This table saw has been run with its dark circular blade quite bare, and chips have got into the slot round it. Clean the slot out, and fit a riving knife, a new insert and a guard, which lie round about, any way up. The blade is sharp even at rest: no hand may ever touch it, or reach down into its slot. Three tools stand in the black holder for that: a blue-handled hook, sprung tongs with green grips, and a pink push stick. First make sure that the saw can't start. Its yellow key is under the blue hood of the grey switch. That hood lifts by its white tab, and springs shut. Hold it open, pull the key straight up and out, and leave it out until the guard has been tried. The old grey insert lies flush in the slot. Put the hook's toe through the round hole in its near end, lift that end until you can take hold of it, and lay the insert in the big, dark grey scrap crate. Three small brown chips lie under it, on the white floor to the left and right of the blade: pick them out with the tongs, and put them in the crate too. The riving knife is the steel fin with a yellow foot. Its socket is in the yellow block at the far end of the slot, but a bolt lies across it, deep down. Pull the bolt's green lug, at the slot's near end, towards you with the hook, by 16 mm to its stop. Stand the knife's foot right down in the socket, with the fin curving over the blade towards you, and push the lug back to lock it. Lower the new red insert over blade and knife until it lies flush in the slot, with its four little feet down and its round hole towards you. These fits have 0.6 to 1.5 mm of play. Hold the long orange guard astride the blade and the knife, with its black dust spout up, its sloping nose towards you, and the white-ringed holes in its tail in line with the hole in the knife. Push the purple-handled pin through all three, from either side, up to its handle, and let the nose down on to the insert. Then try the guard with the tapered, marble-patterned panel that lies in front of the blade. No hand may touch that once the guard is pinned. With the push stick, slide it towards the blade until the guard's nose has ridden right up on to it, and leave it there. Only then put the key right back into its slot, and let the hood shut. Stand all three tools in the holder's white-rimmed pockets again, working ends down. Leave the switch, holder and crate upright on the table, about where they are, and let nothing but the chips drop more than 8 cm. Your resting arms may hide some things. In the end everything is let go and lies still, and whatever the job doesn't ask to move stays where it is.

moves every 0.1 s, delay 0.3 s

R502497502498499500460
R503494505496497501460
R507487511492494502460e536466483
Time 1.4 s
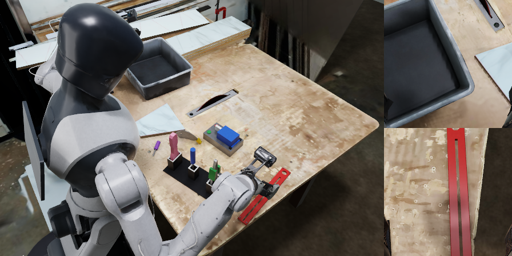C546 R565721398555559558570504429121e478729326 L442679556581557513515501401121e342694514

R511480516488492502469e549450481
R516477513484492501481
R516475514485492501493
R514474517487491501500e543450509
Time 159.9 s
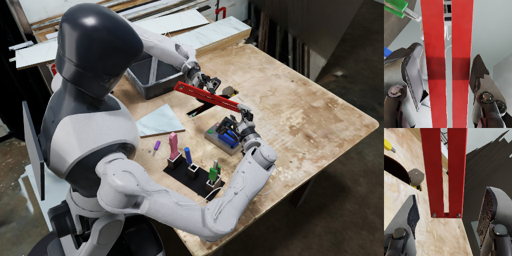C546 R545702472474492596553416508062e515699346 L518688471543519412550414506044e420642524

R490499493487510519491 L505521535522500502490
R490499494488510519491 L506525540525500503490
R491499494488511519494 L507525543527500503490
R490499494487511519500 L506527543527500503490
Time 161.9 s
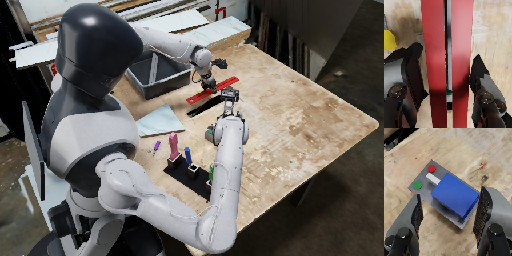C546 R539704463510553584599501488053e514691335 L525737541528594520559499419044e442640504

hold
hold
hold
hold
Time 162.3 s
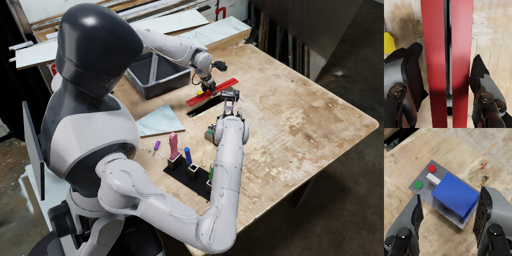C546 R539704463510553584599501488053e514691335 L525739541528594521559500420044e443641504

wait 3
L499504501
L499508500500501501490
L499510500
L500508500
L500506500
L500506500
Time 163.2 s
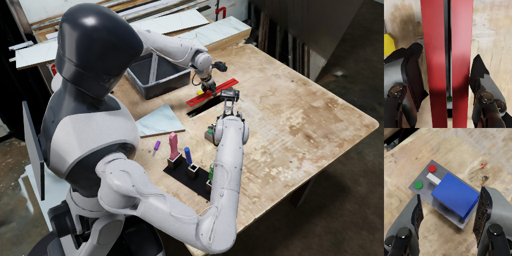C546 R539704463510553584599501488053e514691335 L525741541528594521559500419044e443642504

L500506500
L500506500
L501505500
L500504499
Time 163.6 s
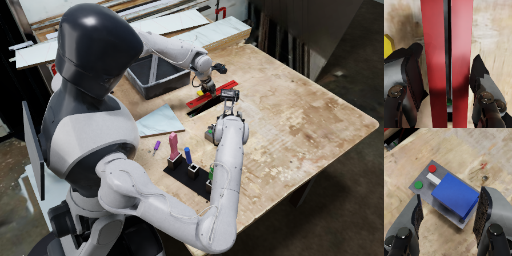C546 R539704463510553584599501488053e514691335 L525744541527594521559501419044e444644504

L500502499
hold
hold
hold
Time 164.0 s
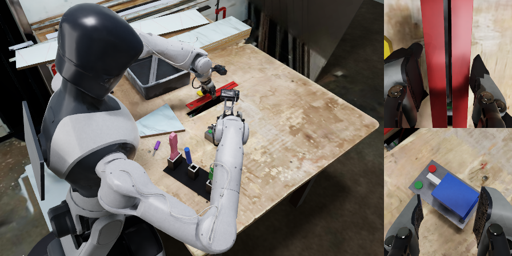C546 R539704463510553584599501488053e514691335 L525745541528594521559501419044e444645504

L500510499
L500518500
L500520499
L501511500
L501508500
L501508501
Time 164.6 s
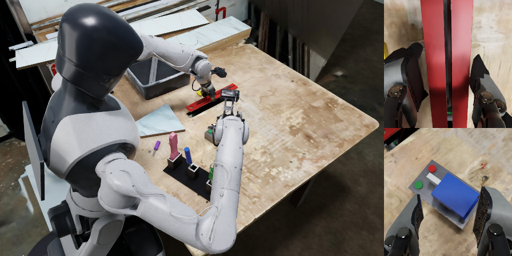C546 R539704463510553584599501488053e514691335 L525750541527594521559501419044e445648505

L500509500
L501507500
L501505500
L501503500
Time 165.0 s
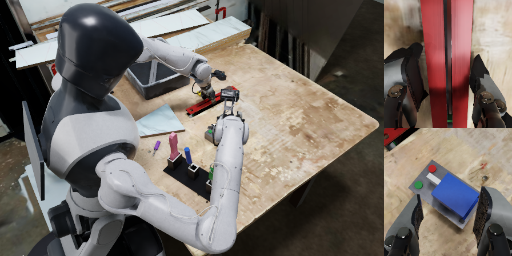C546 R539704463510553584599501488053e514691335 L525754541527594521559501419044e446651505

L501503500
L501504500
L501505500
L501504500
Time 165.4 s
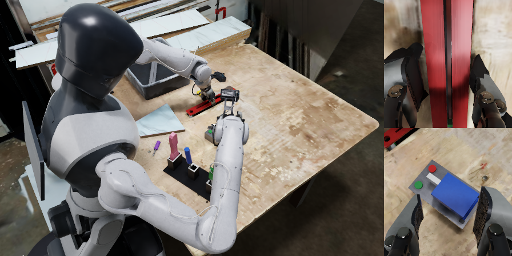C546 R539704463510553584599501488053e514691335 L525756541527594521559501419044e446652505

L501501500500500500520
L501500500500500500520
L501499500500500499517
hold
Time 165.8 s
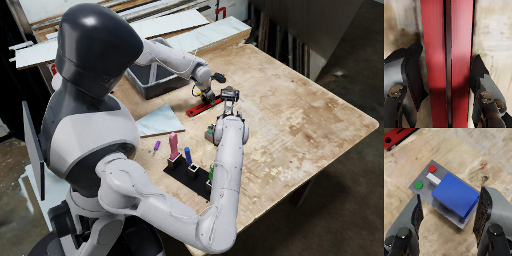C546 R539704463510553584599501488053e514691335 L525758541527594521559501419045e447653505

hold
hold
hold
hold
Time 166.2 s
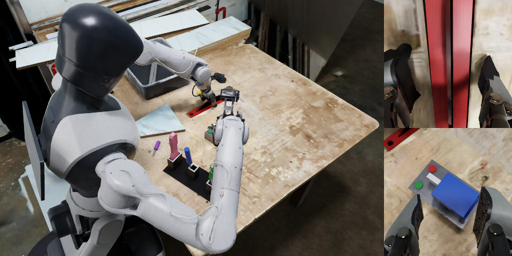C546 R539704463510553584599501488053e514691335 L525758541528594521559501419062e446653505

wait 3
L500494500
L500487500
L500470501
L500458501
L498454500500499500500
L493459498499498501500
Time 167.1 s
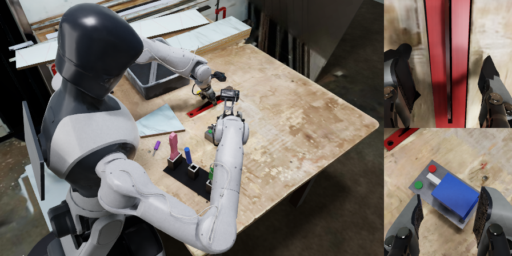C546 R539704463510553584599501488053e514691335 L525754541528594520559500419062e445650505

L477473489496495502500
L465484483495493502500
L450491475492491503500e463467514
L442490471491488503500e455468517
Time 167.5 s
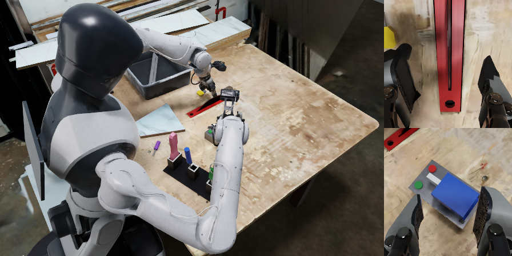C546 R539704463510553584599501488053e514691335 L522738540527594519561499421062e440639505

L440490468490488503516
L440489466490488503516
L438490471490487503510
L436490475490487503500
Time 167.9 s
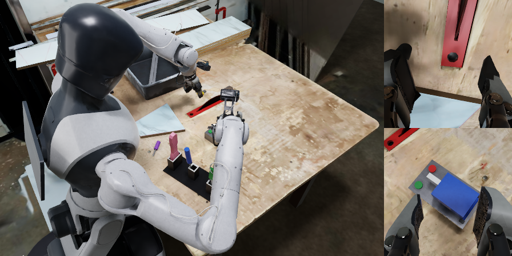C546 R539704463510553584599501488053e514691335 L501734530520597512572494431065e426626509

L434490483491485502500e435492516
L434490490491484500500e427498514
L435490498491482498500
L434490507493480498500
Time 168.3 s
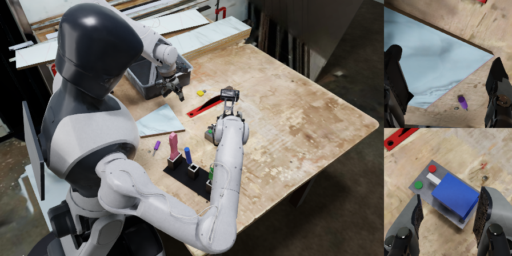C546 R539704463510553584599501488053e514691335 L475730518515599501585488448078e404617512

L436490516494480497500
L437490522494479496500
L438492527495478496500
L437494530496478497500
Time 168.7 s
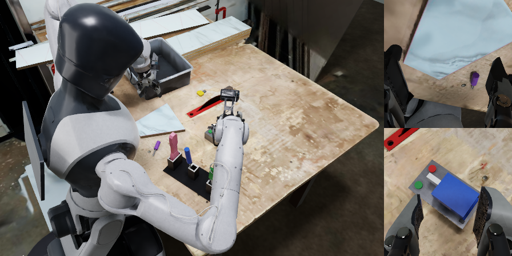C546 R539704463510553584599501488053e514691335 L448726518517598494595482474078e374617513

L435502529498478501500
L434509528500478504500
L435518524501480508500
L437524522502481511500
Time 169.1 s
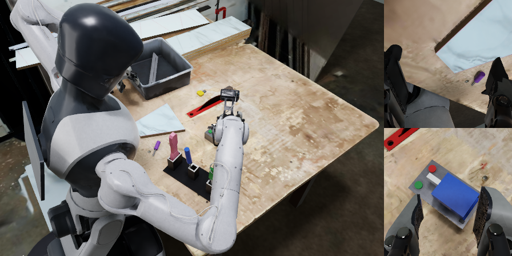C546 R539704463510553584599501488053e514691335 L423724528523597493597477504078e354616500

L445526516502484512500
L451525513502486512500
L461521509501489510500
L468517507500491509500
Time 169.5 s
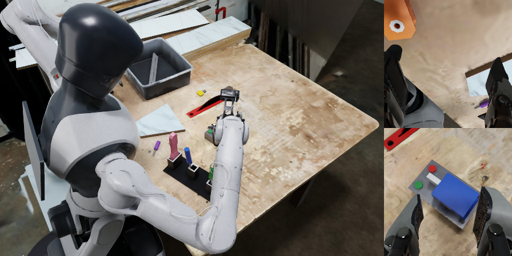C546 R539704463510553584599501488053e514691335 L399731538513599501594487530078e353613495

L478512505500494506500
L486508503500496504500
L492503502
L496501501
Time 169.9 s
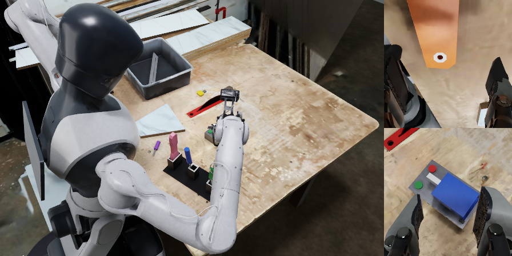C546 R539704463510553584599501488053e514691335 L384739542500600504590498543078e355614498

L497500501
L497500501
L497500501
L497500500
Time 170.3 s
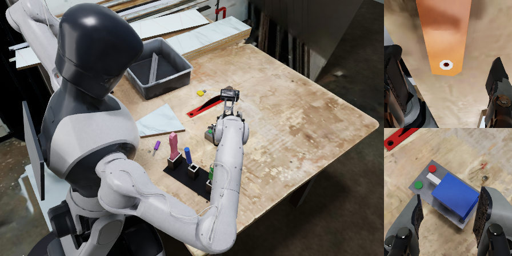C546 R539704463510553584599501488053e514691335 L382740542498600504589500546078e355615500

L497500500
L497500500
L498500500
L498500500
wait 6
L499514502
L498525502
L499526499
L499521500
L500517501
L500514500
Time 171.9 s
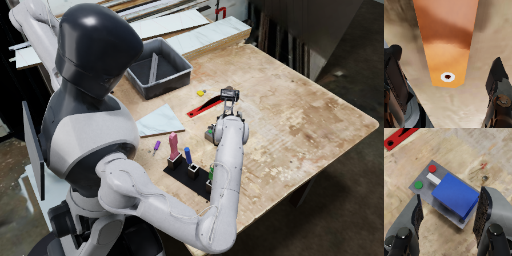C546 R539704463510553584599501488053e514691335 L381746543497600504589501546078e355618504

L500508500
L500507500
L501507501
L501507500
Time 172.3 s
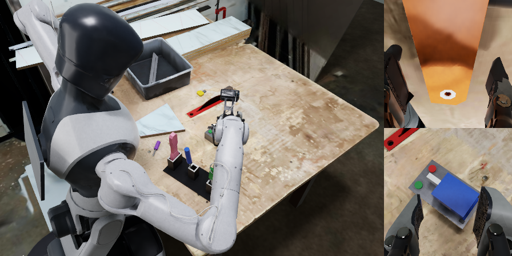C546 R539704463510553584599501488053e514691335 L381753543497600504589501546078e355622509

L500506500
L500506500
L500506501
L501506501
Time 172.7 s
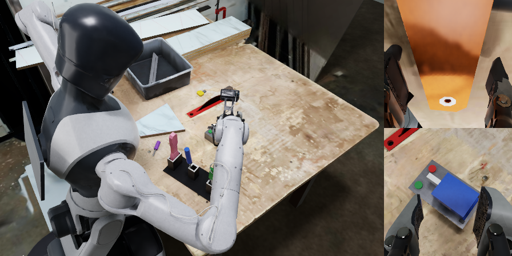C546 R539704463510553584599501488053e514691335 L381755543497600504589501546078e355624510

L500504500
L501502500501501499460
L500501500501501499460
L501501499500500500460
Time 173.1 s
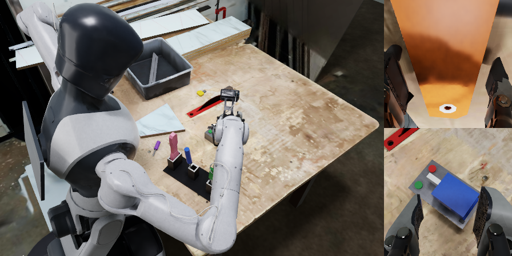C546 R539704463510553584599501488053e514691335 L381757543497600504589501546078e354625512

L501500499499500500460
L501500499500500500460
L501501500500500500460
hold
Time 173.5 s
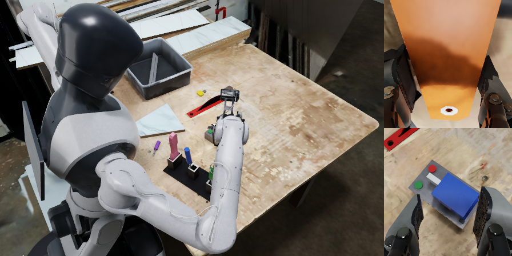C546 R539704463510553584599501488053e514691335 L381757543497600504589501546060e354625512

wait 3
L501491500
L501483500
L500477502
L500477502
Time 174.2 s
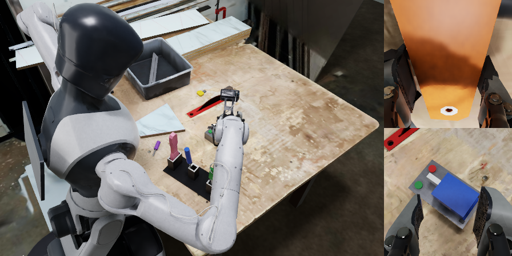C546 R539704463510553584599501488053e514691335 L381757543497600504589501546060e355625511

L501486502
L501495502
hold
hold
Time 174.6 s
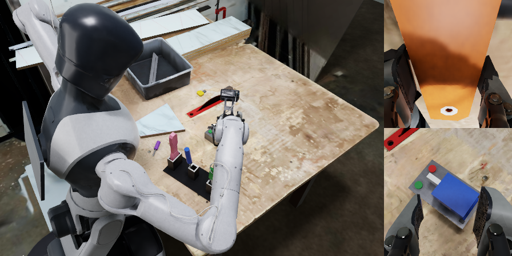C546 R539704463510553584599501488053e514691335 L380750543497600504589501546060e355620507

L501493500
L501487500
L506477500501503500490
L512470499502506500490
R499500501501498497495 L524462498503512500490
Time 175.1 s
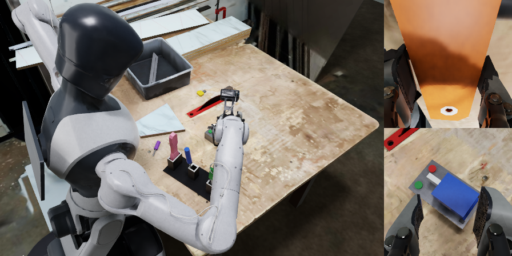C546 R539704463510553584599501488053e514691334 L380747543497600504589501546060e356617504

R498500502502495495495 L532458496502517500490
R495501503503490489500 L539456496502520500490
R494502504504487485500 L541455496503522500490
R492503504504485483500 L544461493503524499490
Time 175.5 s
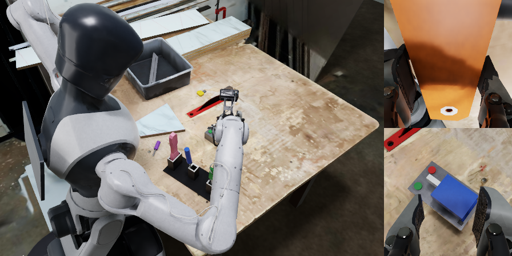C546 R538704464508551586600497492049e514691334 L389732541498600505595501532060e358611496

R491503505504483482500 L546468491503524499490
R492503505504483482500 L547480487503525499490
R493503506504484482500 L548488486503526499490
R491503507504483481500 L548498482502526498490
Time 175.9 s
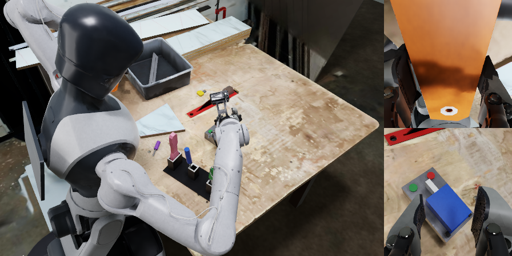C546 R534703466500543590595471514049e514692333 L406717538501600508600500500060e362606490

R491503508504483481500 L548504481502527498490
R491504508504483482500 L547509480501527498490
R491504509504483482500 L548511480501526498490e519508528
R492504510503484481500 L547510481501526498490e523509528
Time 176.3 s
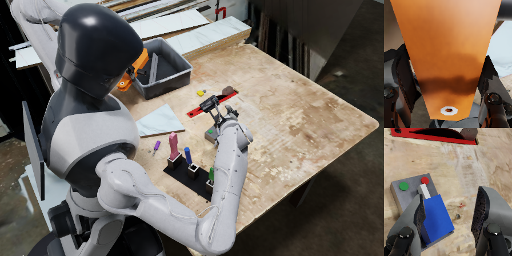C546 R530703468490539591579447531049e514693334 L423714533506599511595498467060e366606492

R491504510503484481500 L548509481500526498490
R490502510504483481500 L546507483500526500490
R491503510504483480500 L545506485499526501490
R492502511504484480500 L545504487499526502490
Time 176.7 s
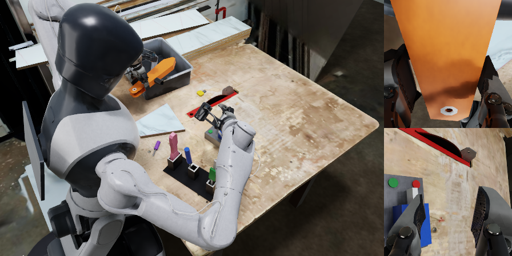C546 R526705471479539590550426544049e515694339 L443718525512599509575496434060e374608502

R491502511503483480500 L544503488499525503490
R490502512503483480500e509483519 L543502489498525503490e543511509
R490502514503483481500 L542501490498525504490e542514508
R489502515501482481500 L542499491497525505490
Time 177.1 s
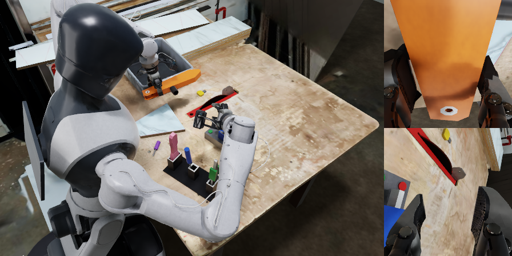C546 R522706475468542585514413548049e518691345 L461720519513599502545496411060e391611508

R488502516501481481500 L543498491497525505490
R486501518501481481500 L541498494498523504490
R486502519500482482500 L537499493498521504490
R487500518500484485500 L530499494498517504490
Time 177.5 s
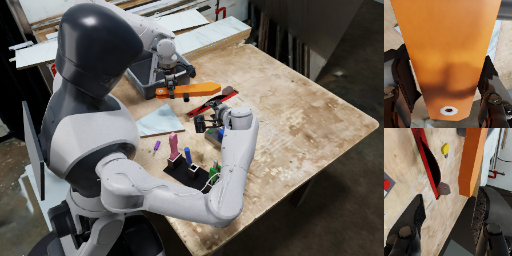C546 R517708479460549577477413543049e521685354 L477720515505600494510493401060e408616510

R490500515500487487500 L525500495499514503490
R494501510500491491500 L517500498500509501490
R495501507500494495500 L511499498500505501490
R498501503499497497500 L505499499
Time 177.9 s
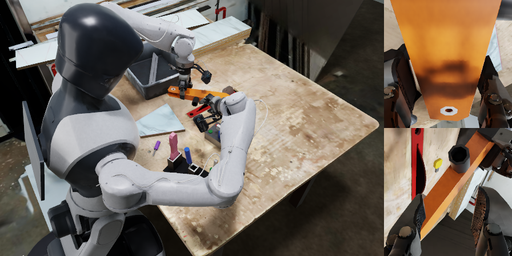C546 R512709486455559567447422533049e522679365 L490719512496599490482490402060e423622508

L503500499
hold
hold
hold
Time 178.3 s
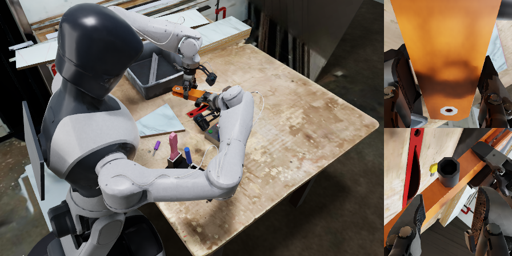C546 R510709488454562563440426529049e522677370 L494719512494599491475489404060e428625507

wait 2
R496507507501501501500
R492513513
R490514512
R491510510
R493508509
